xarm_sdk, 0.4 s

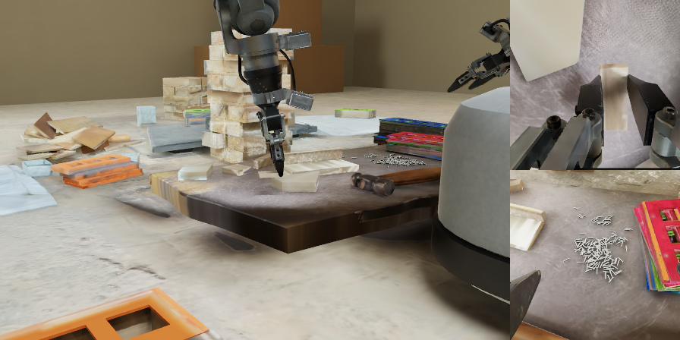R 292 -209 183, 79 12 -60, 16 -99 2, 101. L 349 239 53, -7 -15 -99, -89 46 0, 19. Camera -371 772 260, 81 -54 -23, -55 -83 -1
right.set_servo_cartesian([292.3, -208.5, 183.0, 178.4, -52.9, 10.6])
right.set_gripper_position(850)
left.set_servo_cartesian([348.7, 239.1, 53.3, -179.8, -9.7, -117.7])
left.set_gripper_position(160)

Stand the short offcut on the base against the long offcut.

right.set_servo_cartesian([302.4, -185.7, 181.5, 180.1, -45.9, 6.8])
right.set_gripper_position(508)
left.set_servo_cartesian([355.3, 219.9, 59.5, -183.2, -13.6, -110.5])
left.set_gripper_position(99)
